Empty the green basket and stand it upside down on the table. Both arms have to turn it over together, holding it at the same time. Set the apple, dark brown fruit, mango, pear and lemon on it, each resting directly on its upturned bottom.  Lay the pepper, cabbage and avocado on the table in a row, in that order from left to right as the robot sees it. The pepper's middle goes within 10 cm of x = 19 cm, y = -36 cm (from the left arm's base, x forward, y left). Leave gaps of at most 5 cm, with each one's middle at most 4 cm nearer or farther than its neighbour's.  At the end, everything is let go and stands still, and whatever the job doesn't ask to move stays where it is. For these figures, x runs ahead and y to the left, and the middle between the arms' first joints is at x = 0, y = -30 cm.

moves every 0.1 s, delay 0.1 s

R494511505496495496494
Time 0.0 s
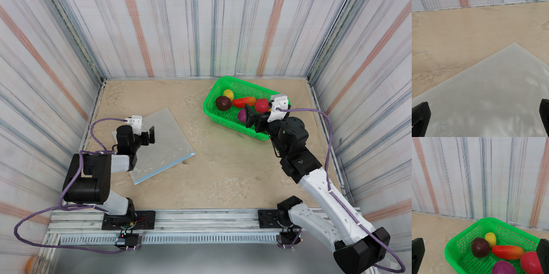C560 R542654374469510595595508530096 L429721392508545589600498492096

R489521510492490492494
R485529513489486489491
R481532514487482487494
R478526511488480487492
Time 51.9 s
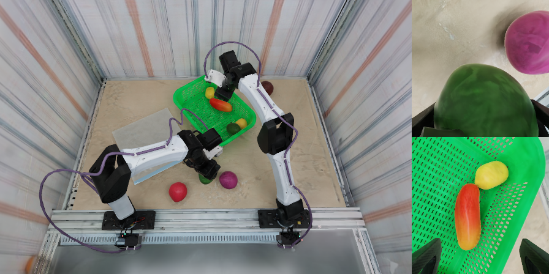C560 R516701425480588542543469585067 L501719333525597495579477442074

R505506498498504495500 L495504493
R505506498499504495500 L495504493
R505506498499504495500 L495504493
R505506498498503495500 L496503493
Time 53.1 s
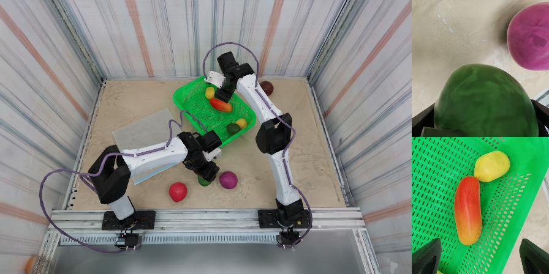C560 R517703424486590541545469584067 L500720331523597495579478444074

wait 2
R498514502499500500500 L500507500
R496529505498500500500 L500515500
R495537506 L500518501
R493543511498501501500 L502521502
R491545514 L504523503
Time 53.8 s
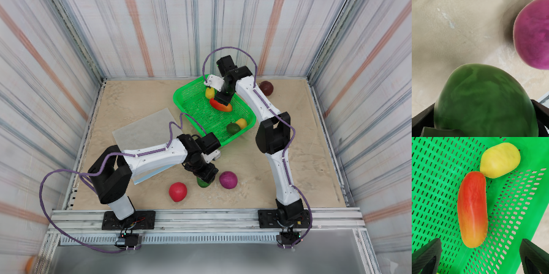C560 R517711424487592538544471585067 L499724331523597494580478444074

R490540515500501502500 L504523503
R490541516 L504521503
R488540519 L504519503
R489530517503500502500 L503517502
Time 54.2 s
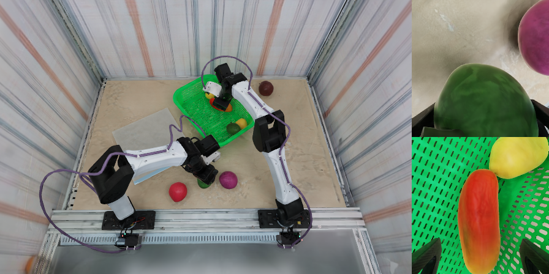C560 R516725427489593535545474585067 L500727331525597496579477443074

R490521515504500503500 L501518501
R490510515505499503500 L501518501498500502500
R491503513505499503500 L500518500498500503500
R493505510503499503500 L500517500498500503500
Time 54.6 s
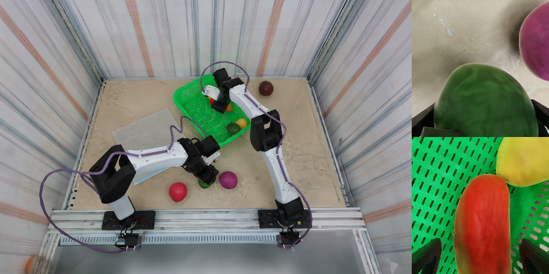C560 R515731429488593536545473585067 L500729331526597496579477443074

R494504509503499502500 L499516500498500503500
R494501509503500502500 L499516500498500503500
R495500509503500502495 L499516500498500503522
R495499508503500502495 L499515500498500503522
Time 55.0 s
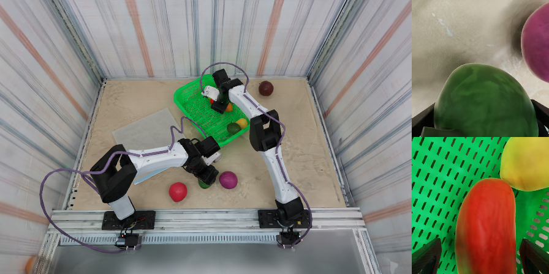C560 R514732429488593536545473585065 L500729332526597496579477443082

R495499507503500502492 L499514500498500503513
R495499507503500502492 L499514500498500503500
R496499506502500502492 L498514500498500503500
R497499504502500502492 L498511499498500503500
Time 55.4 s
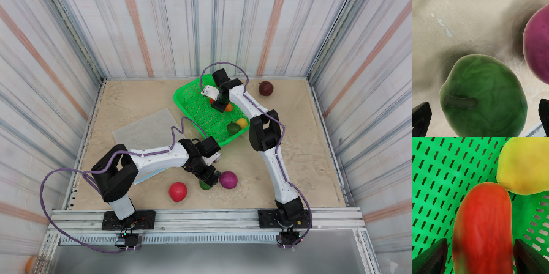C560 R514732430488592537545472585055 L500731332525597496579477443094

R498498503501500501492 L499506500
R499499501501499501492
R500499500500499500492
R500500499500499500492
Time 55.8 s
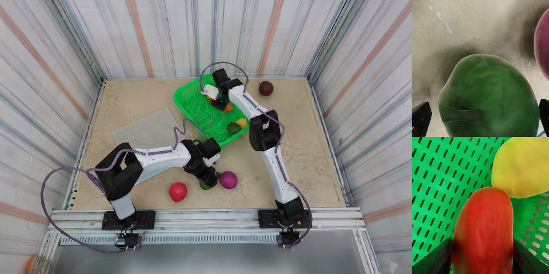C560 R513732432487591538546471584047 L500733331523597494580478444094

R500500499499499500492
R500500499499500500495
R500500498499499500495
R503480491499499500506 L498488499
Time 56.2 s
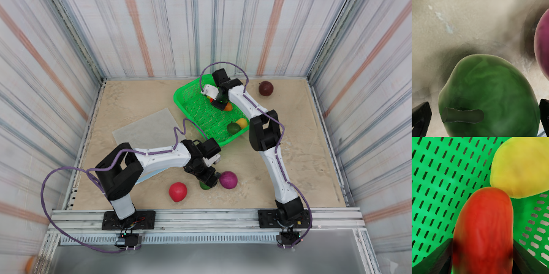C560 R513732432487591538546471584045 L500733331523597494580478444094

R507459484 L496477497
R508439480501500501500 L494466496
R509417479505500503500 L493455495
R507424484506499503500 L495459496
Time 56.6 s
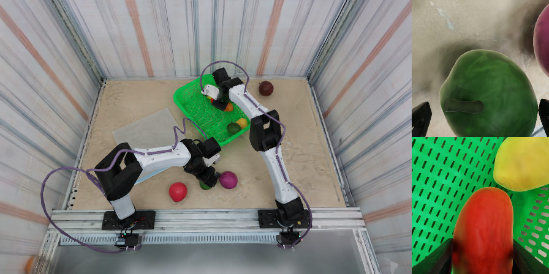C560 R515725429487592538546472584045 L499729331522597494580478444094

R506423485507500504500 L494459496502500497500
R507430484506500503500 L492460496
R515435472505503503500 L491455495501501498500
R521428464506506503500 L492450496502501497500
